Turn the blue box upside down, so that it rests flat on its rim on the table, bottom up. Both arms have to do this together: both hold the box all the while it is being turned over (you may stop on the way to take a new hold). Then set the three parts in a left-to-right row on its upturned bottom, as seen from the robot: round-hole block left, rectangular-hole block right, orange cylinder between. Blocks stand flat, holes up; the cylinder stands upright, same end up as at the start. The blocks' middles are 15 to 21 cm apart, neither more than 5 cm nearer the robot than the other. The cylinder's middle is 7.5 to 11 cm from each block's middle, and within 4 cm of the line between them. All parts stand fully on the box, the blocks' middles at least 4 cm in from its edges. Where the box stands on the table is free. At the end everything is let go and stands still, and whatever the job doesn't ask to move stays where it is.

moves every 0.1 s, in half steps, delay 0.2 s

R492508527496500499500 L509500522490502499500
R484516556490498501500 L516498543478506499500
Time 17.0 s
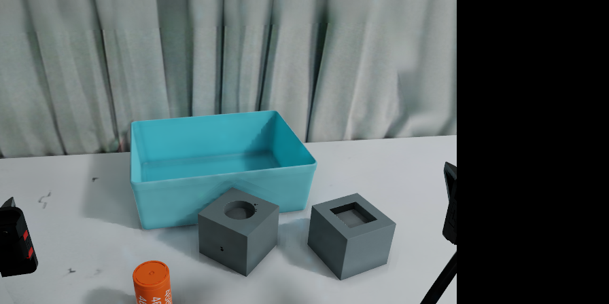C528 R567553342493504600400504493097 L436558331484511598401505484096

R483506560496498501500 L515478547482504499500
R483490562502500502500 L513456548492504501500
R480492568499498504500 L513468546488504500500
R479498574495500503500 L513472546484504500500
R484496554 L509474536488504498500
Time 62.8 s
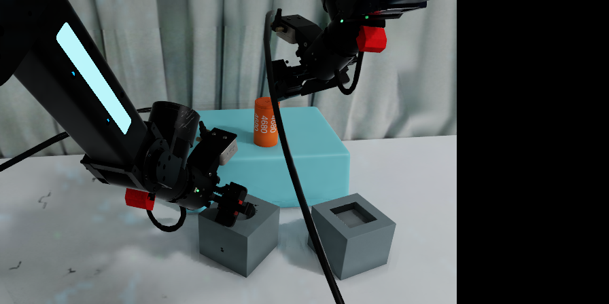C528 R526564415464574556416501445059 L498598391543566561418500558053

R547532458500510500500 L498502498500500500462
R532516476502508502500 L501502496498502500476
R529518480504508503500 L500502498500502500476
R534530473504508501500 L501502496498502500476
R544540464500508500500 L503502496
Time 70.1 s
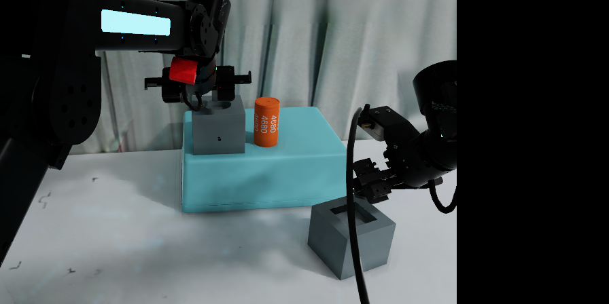C528 R554589385475577559409501459054 L485569430494565576400501492044

L501514496
L500512498
L500506500
L500506500
hold
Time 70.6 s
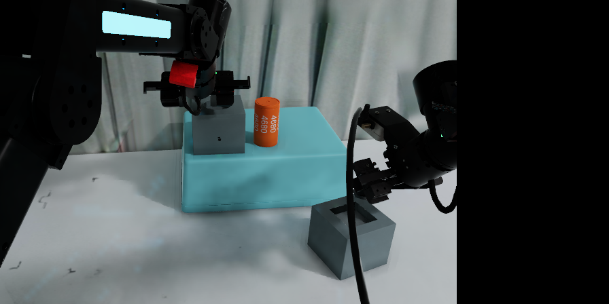C528 R554589385475577559409501459054 L484571430493566575400499491044

hold
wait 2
R500520500 L500472500
R502540500 L500444500
R502552498 L499436494
R502548500 L496450487
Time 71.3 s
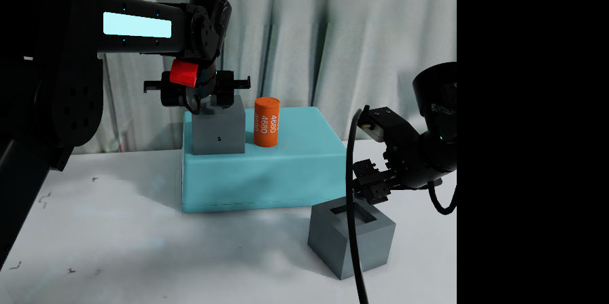C528 R554591385475576559409501459054 L484569430493566574400498491044

R500536502 L486472460494500501500
R500528502 L476468440
R500514500 L482468459
R500506500 L483478461
R500504500 L478492444501500496500
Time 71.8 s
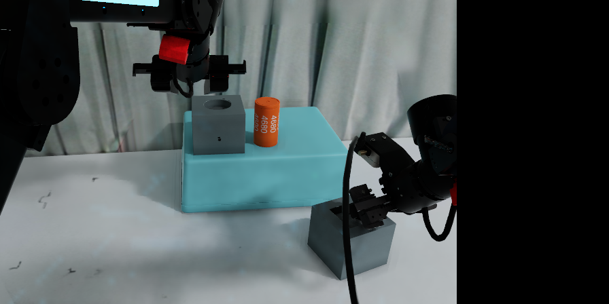C528 R555600385475577559409501459054 L482562422492569572400497491044

R500504500 L473488433
R500504498498502500460 L471478435503500496500
R500504498498502500460 L473478433
R500504498498502500460 L473480433501500496500
R498504498498500500478 L474478431
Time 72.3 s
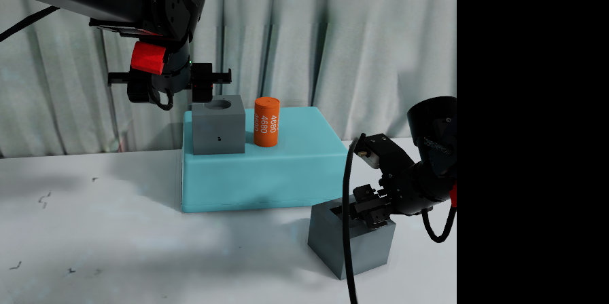C528 R555600385475576559409502459031 L476562407491570571400497491044

R498504498498500500480 L471478433
R498504498498500500480 L475480436501500496500
R500504498498500500480 L485482463
R500504498 L496486487
R501472496 L501492496
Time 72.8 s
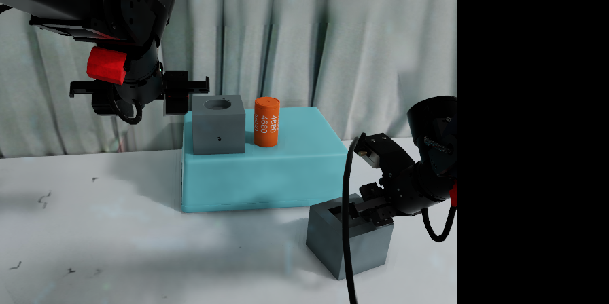C528 R555600386475576559408502460020 L469559392491571570400497490044

R501442496 L503492496
R500444502 L503492496
R499430520510502503490 L500492498
R501424522508506503490 L500496500
R499424522508506503490 L500498500
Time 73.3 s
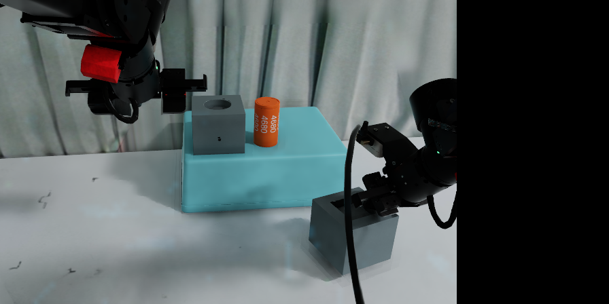C528 R555595384476579556408501460020 L469559391492571570400498491044

R500432528508506501490
R502446527506506501490
R502448527506506503490
R502452527508506503490
R500456524508506503490
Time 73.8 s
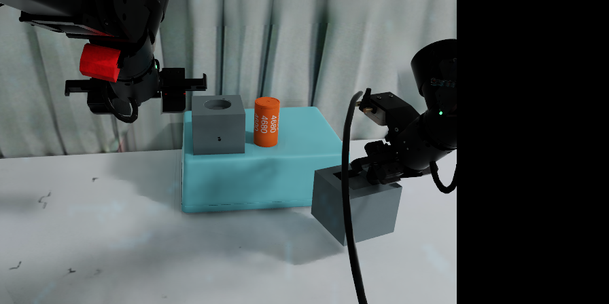C528 R556584387479579557407501464020 L469559390492571570400498491044

R501460522508504503490
R501460520508504503490
R499462520508502503490
R499462520510502501490
R501462522510502501490
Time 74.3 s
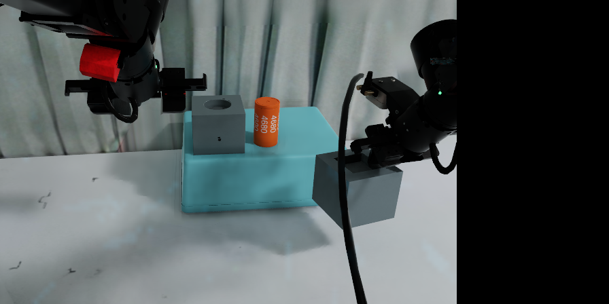C528 R556580389480580557406501467020 L469559390492571570400498491044

R501466518510502501490
R500470516510502503490
R498476514508502503490
R498476514508502503490
R498474514510500501490
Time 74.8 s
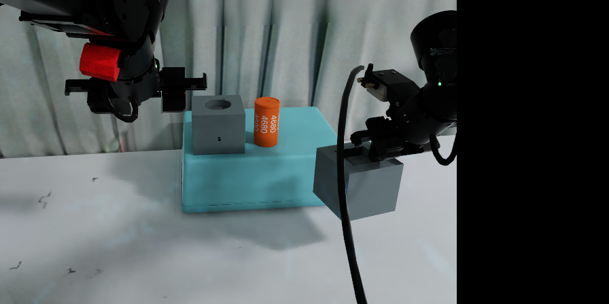C528 R556578390481580558405501468020 L469558391493571570400498491044

R498474514510500501490
R500478514508500501490
R499486510506500501490
R499494504
hold
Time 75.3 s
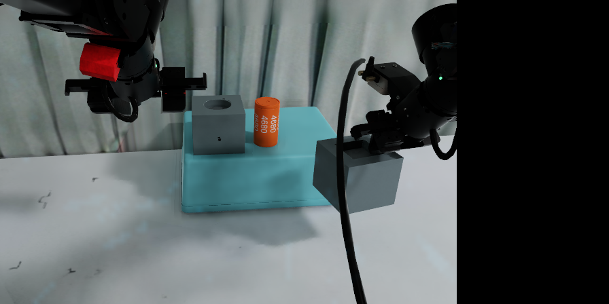C528 R556575392481578560405502468020 L469558391493571570400498491044

hold
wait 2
R503476519500504502490
R509454536500506502490
R518452557500510500490
R522470560496512499490
